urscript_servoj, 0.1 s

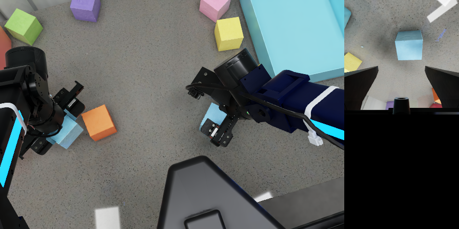R joints 21 102 52 -22 3 -20, 328 -124 119, 28 11 -95, -63 77 -9, 84. L joints -6 120 82 -50 0 -40, 381 209 124, 0 0 -100, -56 83 0, 48. Camera 152 46 860, 25 -8 -96, -30 -95 0
servoj([0.3597, 1.7721, 0.9032, -0.3778, 0.0549, -0.3447]) # right
rq_move(0) # right
servoj([-0.1067, 2.0952, 1.4288, -0.8789, 0.0004, -0.6961]) # left
rq_move(110) # left

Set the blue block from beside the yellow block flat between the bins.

servoj([0.3596, 1.8431, 0.9772, -0.4686, 0.0394, -0.3784]) # right
servoj([-0.0889, 2.1015, 1.4385, -0.8806, 0.0091, -0.6835]) # left
rq_move(246) # left
